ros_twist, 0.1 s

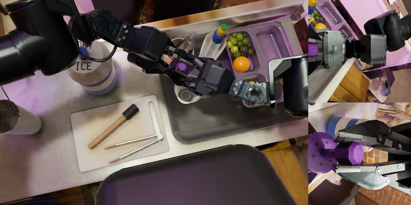R 369 -90 202, 61 69 -38, 79 -52 32, 42. L 338 -87 286, -35 -75 -57, -76 58 -30, 22. Camera 152 15 821, 22 -4 -98, -20 -98 0

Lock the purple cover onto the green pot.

right_twist: {linear: {x: 0.003, y: 0.006, z: 0.004}, angular: {x: 0.00, y: 0.00, z: 0.00}}
right_gripper: {position: 0.024}
left_twist: {linear: {x: -0.001, y: -0.003, z: 0.000}, angular: {x: 0.00, y: 0.00, z: 0.00}}
left_gripper: {position: 0.005}
